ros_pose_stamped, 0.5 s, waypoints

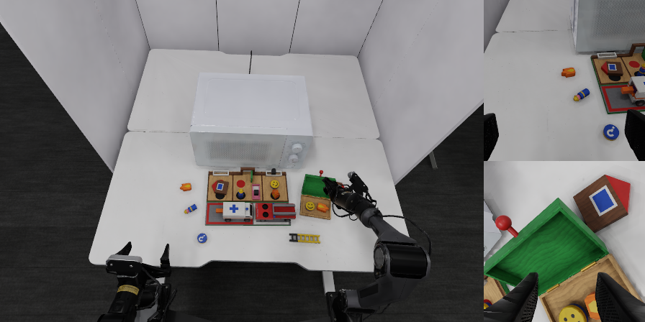R 379 -305 98, 57 7 -82, -59 -66 -47, 45. L 110 295 261, 89 -3 -46, -4 -100 0, 100. Camera -93 47 1073, 52 -1 -85, 2 -100 2
right_pose: {position: {x: 0.3789, y: -0.3047, z: 0.0985}, orientation: {x: -0.873, y: 0.382, z: -0.261, w: 0.154}}
right_gripper: {position: 0.0451}
left_pose: {position: {x: 0.1105, y: 0.2948, z: 0.2609}, orientation: {x: 0.853, y: -0.016, z: 0.521, w: 0.010}}
left_gripper: {position: 0.0998}

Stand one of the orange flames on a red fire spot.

right_pose: {position: {x: 0.3552, y: -0.3150, z: 0.0861}, orientation: {x: -0.722, y: 0.632, z: 0.008, w: 0.283}}
right_gripper: {position: 0.0462}
